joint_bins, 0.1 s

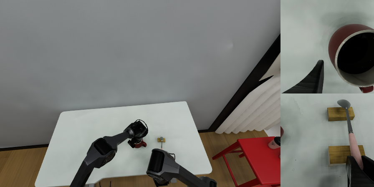R joints 64 142 -30 70 -52 15, 238 -165 53, 72 -18 -67, -22 -98 2, 12. L joints -46 144 -105 12 58 -96, 345 -11 95, 13 11 -99, 67 -74 1, 98. Camera -45 -29 1039, 65 -3 -76, -8 -100 -3

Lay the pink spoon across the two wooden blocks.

128 130 126 129 128 128 0 129 134 124 128 128 128 255
